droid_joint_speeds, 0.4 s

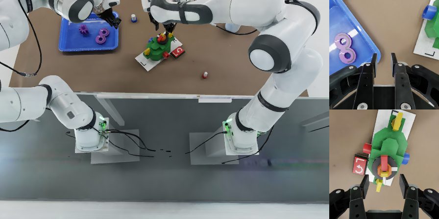R joints 54 8 -9 -110 2 119 -103, 409 22 156, 0 1 -100, 53 85 1, 57. L joints -54 -35 27 -148 19 130 -3, 410 255 192, 21 -12 -97, -53 -85 -1, 25. Camera -281 14 1001, 31 -1 -95, 1 -100 1

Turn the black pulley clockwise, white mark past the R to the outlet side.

[-0.03, 0.02, 0.03, -0.04, 0.00, 0.06, 0.00, 0.35, -0.01, 0.00, 0.00, 0.00, 0.00, 0.00, 0.00, 0.72]
